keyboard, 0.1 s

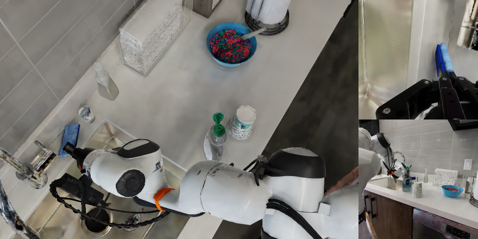R -331 1013 324, -65 63 43, -58 -77 26, 5. Camera 1062, 0 92 39, 100 0 0

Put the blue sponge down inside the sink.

> d7 r7 s1 x5
